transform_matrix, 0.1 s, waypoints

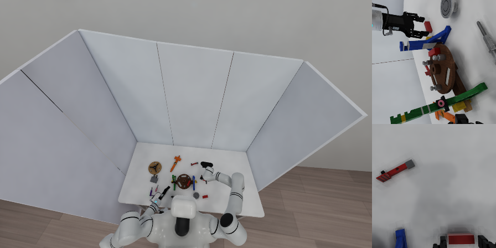R 372 -184 33, 18 -2 -98, -18 -98 -1, 57. L 289 132 83, 80 -45 -39, -26 32 -91, 0. Camera -51 -41 1334, 63 2 -77, 2 -100 -2
right matrix: 0.966 -0.185 0.179 0.372 -0.183 -0.983 -0.025 -0.184 0.180 -0.009 -0.984 0.033; gripper: 0.057
left matrix: -0.535 -0.264 0.802 0.289 -0.833 0.322 -0.450 0.132 -0.140 -0.909 -0.392 0.083; gripper: 0.000

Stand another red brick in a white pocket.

right matrix: 0.967 -0.183 0.178 0.373 -0.182 -0.983 -0.024 -0.185 0.180 -0.009 -0.984 0.027; gripper: 0.049
left matrix: -0.535 -0.268 0.802 0.289 -0.834 0.321 -0.449 0.132 -0.137 -0.908 -0.395 0.082
